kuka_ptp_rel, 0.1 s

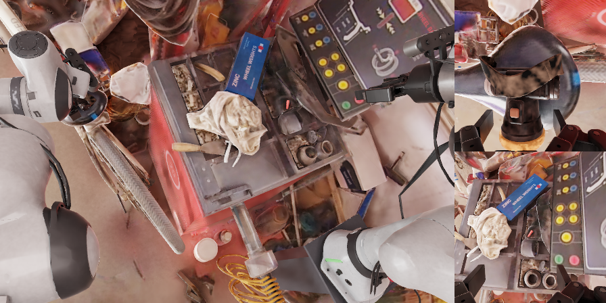R joints -3 -64 -8 -162 -3 126 -8, 349 -438 390, 48 1 -88, 0 -100 -1, 88. L joints -15 57 0 -73 1 140 61, 761 180 8, 15 -4 -99, -97 -21 -14, 76. Camera 209 153 929, 23 -35 -91, -45 -86 22

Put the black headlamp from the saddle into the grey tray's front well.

L: PTP_REL {A1 0.04, A2 -0.01, A3 0.00, A4 -0.09, A5 0.00, A6 0.10, A7 0.04}
L: GRIP(75.0)
